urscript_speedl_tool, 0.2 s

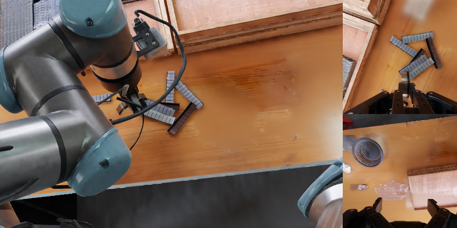R 379 301 353, 1 88 48, -100 0 2, 88. L -141 652 320, -4 100 7, 51 8 -85, 17. Camera 713, -8 91 40, 100 9 0

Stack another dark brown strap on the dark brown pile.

speedl(in_tool([0.000, 0.000, 0.000, 0.00, 0.00, 0.00]), a=5) # right
rq_move(0) # right
speedl(in_tool([-0.125, -0.010, 0.009, -0.10, 0.01, 0.56]), a=5) # left
rq_move(237) # left
